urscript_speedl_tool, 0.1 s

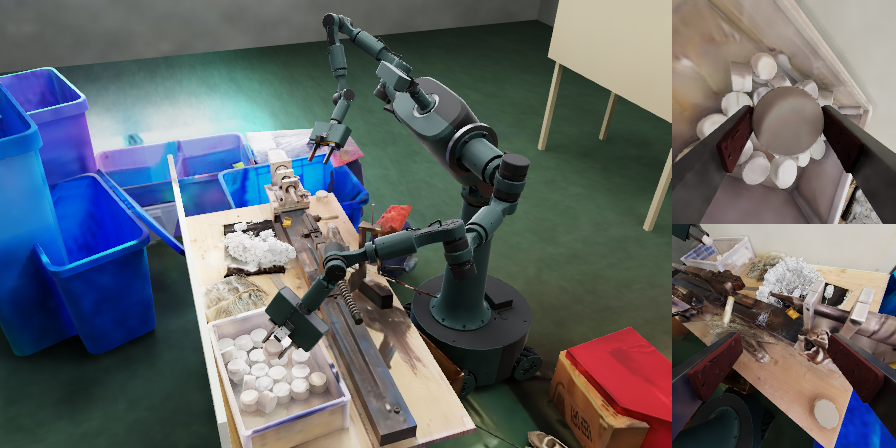R -65 1036 1936, -40 62 -67, -75 20 63, 66. L -157 1110 1068, -56 82 -8, -72 -44 54, 48. Camera 1268, 0 56 83, 100 0 0

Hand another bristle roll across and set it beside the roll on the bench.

speedl(in_tool([0.000, 0.000, 0.000, 0.00, 0.00, 0.00]), a=5) # right
rq_move(60) # right
speedl(in_tool([-0.224, 0.217, 0.023, -0.42, -0.33, 0.00]), a=5) # left
rq_move(145) # left
